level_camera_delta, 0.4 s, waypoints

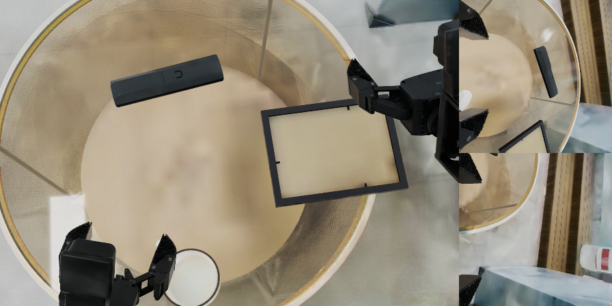R 213 761 353, -24 58 78, 96 1 28, 82. L -129 781 105, 10 69 72, 99 2 -16, 59. Camera 920, 0 97 26, 100 0 0

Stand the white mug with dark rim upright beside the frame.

L580509440489516501481
